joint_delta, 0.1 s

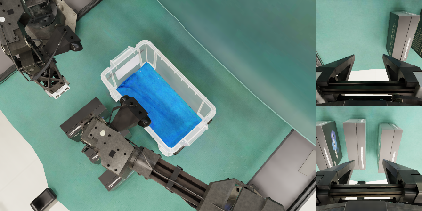R joints 15 14 -4 0 79 108, -118 -52 164, 0 3 -100, -4 -100 -3, 56. L joints -22 -12 26 0 73 -110, -115 187 173, -2 -5 -100, -4 -100 5, 56. Camera -87 -205 895, 18 19 -97, 72 -70 0

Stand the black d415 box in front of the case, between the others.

R502477514499500502501 L500500500500500500501
